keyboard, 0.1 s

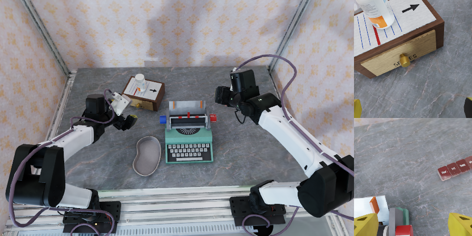R 202 623 528, -8 66 75, 99 14 -2, 57. L -207 736 528, 40 57 72, 79 19 -58, 81. Camera 866, 1 83 56, 100 -1 0

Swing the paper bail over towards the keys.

R> a9 r5 s1 k1 q1 x6 L> d5 r2 w1 k1 e2 x1
